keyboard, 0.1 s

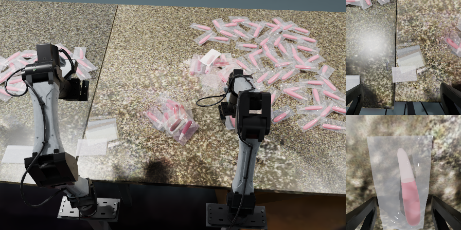R 249 1087 753, 1 100 2, 99 -1 11, 70. L -335 797 654, 1 89 46, 100 0 -3, 98. Camera 1102, 0 81 58, 100 0 0

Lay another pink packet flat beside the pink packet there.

R> r6 w2
